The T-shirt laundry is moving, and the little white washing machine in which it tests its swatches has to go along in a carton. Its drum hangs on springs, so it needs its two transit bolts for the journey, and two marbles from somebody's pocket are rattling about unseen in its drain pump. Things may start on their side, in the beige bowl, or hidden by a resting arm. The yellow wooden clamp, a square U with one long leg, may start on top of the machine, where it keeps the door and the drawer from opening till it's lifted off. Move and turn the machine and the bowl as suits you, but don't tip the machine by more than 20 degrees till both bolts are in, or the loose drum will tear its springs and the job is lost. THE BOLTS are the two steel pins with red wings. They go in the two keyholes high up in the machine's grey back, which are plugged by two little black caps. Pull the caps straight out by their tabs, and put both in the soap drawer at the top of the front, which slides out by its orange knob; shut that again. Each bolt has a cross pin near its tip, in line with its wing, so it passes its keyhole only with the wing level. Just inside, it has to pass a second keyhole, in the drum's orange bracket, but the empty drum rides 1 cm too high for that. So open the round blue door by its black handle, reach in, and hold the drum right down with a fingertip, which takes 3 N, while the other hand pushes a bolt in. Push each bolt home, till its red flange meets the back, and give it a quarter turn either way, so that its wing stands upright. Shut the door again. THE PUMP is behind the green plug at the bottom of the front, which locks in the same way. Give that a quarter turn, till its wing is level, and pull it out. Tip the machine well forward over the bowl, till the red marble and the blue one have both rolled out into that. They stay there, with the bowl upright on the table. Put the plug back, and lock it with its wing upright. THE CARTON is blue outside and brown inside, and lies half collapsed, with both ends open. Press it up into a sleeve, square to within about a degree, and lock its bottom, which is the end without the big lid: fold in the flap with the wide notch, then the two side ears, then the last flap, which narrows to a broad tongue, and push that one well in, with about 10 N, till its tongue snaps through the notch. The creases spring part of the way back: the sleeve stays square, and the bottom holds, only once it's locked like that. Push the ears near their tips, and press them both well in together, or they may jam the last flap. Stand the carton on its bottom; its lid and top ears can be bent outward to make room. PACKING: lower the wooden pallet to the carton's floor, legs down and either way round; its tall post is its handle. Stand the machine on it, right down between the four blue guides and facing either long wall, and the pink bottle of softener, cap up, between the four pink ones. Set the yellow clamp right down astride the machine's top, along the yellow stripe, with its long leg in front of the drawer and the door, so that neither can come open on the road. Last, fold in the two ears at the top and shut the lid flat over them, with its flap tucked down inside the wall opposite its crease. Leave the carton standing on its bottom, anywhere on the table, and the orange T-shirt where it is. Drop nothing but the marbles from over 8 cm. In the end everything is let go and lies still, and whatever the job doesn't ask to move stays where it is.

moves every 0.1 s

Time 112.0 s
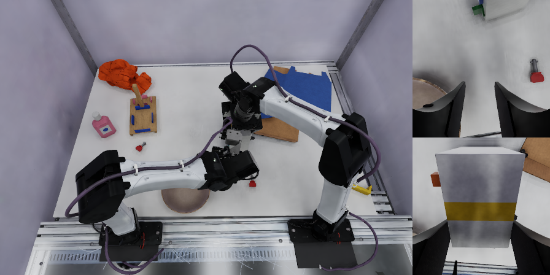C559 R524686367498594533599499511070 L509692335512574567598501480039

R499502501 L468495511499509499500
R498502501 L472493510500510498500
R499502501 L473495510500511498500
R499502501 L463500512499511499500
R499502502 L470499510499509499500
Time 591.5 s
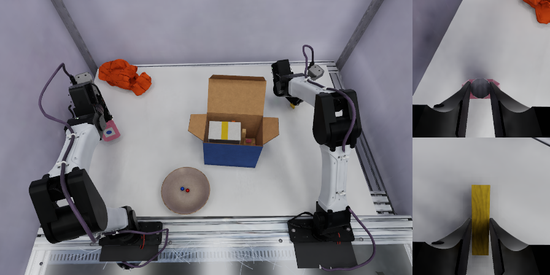C559 R594703420574554540549498413021 L404672380465556575591503540025

L554445510504528500490
L555449510503528500490
L558453509502529500490
L559454508502530500490
L559454507503530499490
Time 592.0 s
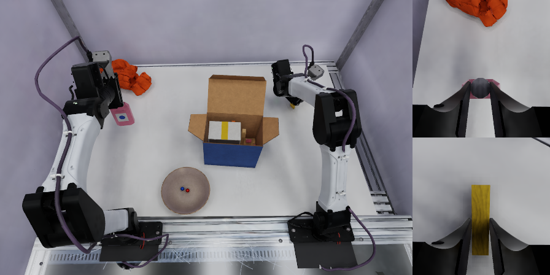C559 R594703420574554540549497413021 L424654384492554584600503508025

L559457506503530499490
L559463505502530499490
L560468505501530499490
L557475504500529499490
L554477502500527499490
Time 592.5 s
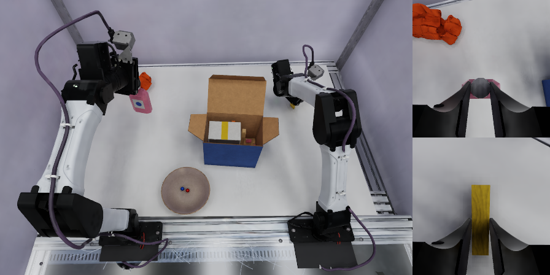C559 R594703420574554540549497413021 L445639385520552583597502475025

L545481500500523499490
L544481499501523499490
L545480498501523498490
L541482499502521498490
L545481497502522498490
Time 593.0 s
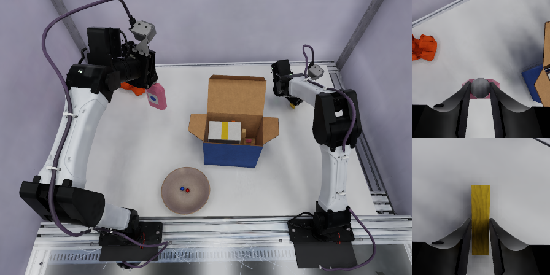C559 R594703420574554540549497413021 L459633385540553575588502452025

L547482495502523498490
L542484496502521498490
L545483495502523497490
L545484493501523497490
L541486493501521497490
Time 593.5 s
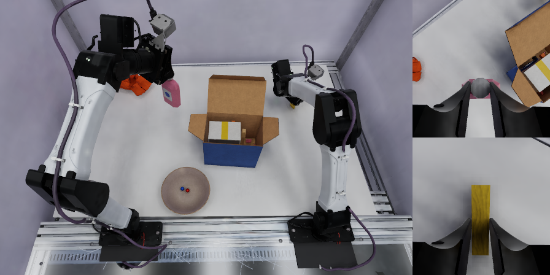C559 R594703420574554540549497413021 L473627383556552565575503434025

L546486490502523496490
L547488487501524496490
L542489489501522496490
L546489488501523496490
L547490485501524496490
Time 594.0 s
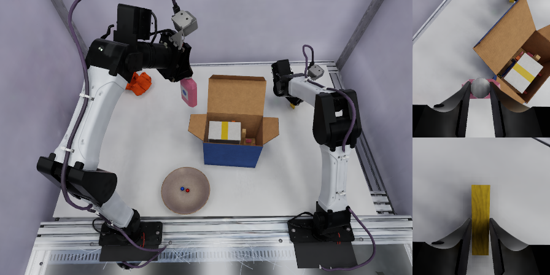C559 R594703420574554540549497413021 L487624380570551551558502418025

L542491485501521496490
L545492482501523495490
L545494481500523495490
L541494483500521496490
L545496481500523495490
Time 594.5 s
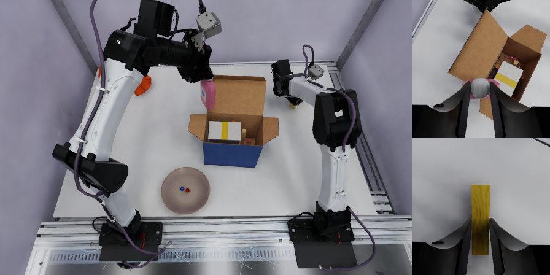C559 R594703420574554540549497413021 L502622375580549534538502408025

L546499479500523495490
L542499479500522495490
L545500479500522495490
L546502478500522495490
L542502480499520496490
